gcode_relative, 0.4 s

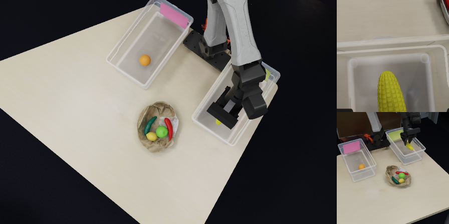R 146 181 109, 40 1 -92, -1 -100 -2, 25. Camera 421 134 1092, -13 -10 -99, -61 79 0

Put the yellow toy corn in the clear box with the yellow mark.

G91 G1 X-8.3 Y0.2 Z-38.9 A-1.0 B0.7 C0.5 S14.8
